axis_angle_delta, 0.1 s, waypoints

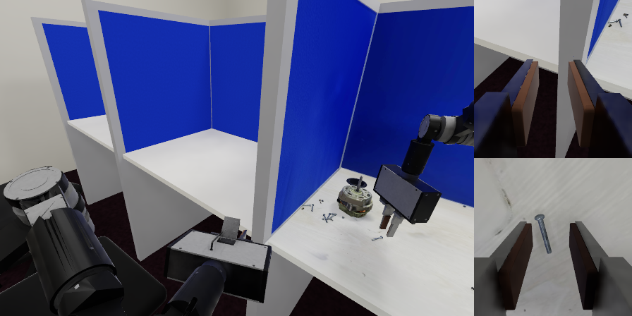R 598 -443 45, 0 1 -100, -100 -5 0, 22. L 476 -22 139, 88 -24 -41, -27 -96 -1, 17. Base. Camera 123 -2 472, 91 -4 -42, -3 -100 3

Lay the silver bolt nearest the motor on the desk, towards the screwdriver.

right position: 0.7 0.4 0.1; rotation: -0.09 -0.03 1.00 4.8; gripper: 2.1
left position: 0.0 0.1 0.0; gripper: 1.7
base: 0.0 0.0 0.0
